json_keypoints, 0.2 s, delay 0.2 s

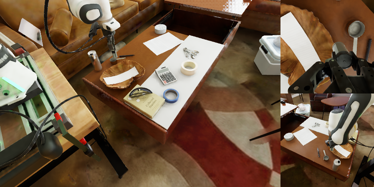R 501 171 149, -1 1 -100, 62 79 0, 32. Camera 149 -591 699, 35 51 -79, 76 -65 -9
{"arm": {"points": [502.2, 169.3, 268.6, 484.9, 150.0, 148.5, 517.4, 191.2, 148.6]}}

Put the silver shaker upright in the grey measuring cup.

{"arm": {"points": [513.6, 224.4, 248.2, 507.0, 216.3, 128.3, 519.6, 231.9, 128.2]}}
